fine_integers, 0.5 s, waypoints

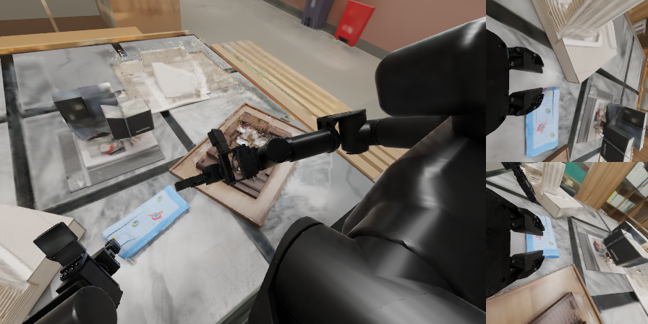R 455 197 112, 48 61 -64, 21 -78 -59, 39. L 381 486 92, 61 11 -78, 25 -97 6, 39. Camera 59 337 732, 46 -46 -75, -58 -80 13
45538,19669,11247,-23649,-516,-7069,3930,38101,48590,9198,-29083,-3967,-10286,3942

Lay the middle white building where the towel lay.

45540,19667,11241,-23648,-502,-7080,3988,33378,53163,11239,-29069,-1056,-12148,4010
